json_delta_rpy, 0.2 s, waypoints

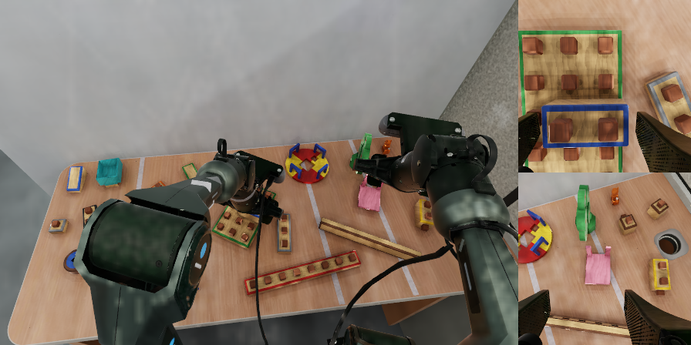R 271 -251 200, 49 -18 -85, -35 -94 0, 60. L 318 18 44, 21 -13 -97, -53 -85 0, 80. Camera -31 33 657, 59 -6 -80, -10 -100 0

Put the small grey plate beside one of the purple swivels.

{"left": {"position": {"x": -2.7, "y": 9.6, "z": 26.6}, "rotation": {"roll": -0.2, "pitch": -0.4, "yaw": 2.3}, "grip": 0.82}}
